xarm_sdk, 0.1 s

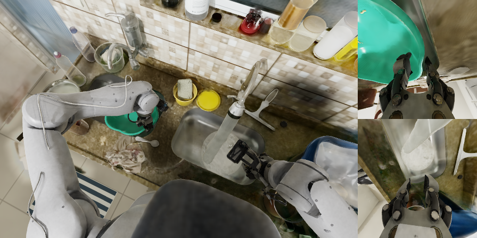R 363 -146 169, 24 31 -92, 95 -27 16, 34. L 370 304 -18, -23 3 -97, -44 -89 8, 31. Camera 175 41 872, 32 14 -94, 41 -91 0
right.set_servo_cartesian([363.3, -145.9, 168.6, 170.3, -20.9, 77.8])
right.set_gripper_position(239)
left.set_servo_cartesian([369.6, 303.5, -18.4, 175.4, 12.7, -27.2])
left.set_gripper_position(216)

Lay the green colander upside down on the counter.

right.set_servo_cartesian([363.1, -145.8, 168.4, 170.3, -20.8, 77.8])
right.set_gripper_position(236)
left.set_servo_cartesian([368.6, 305.6, -26.2, 175.4, 12.9, -27.3])
left.set_gripper_position(210)
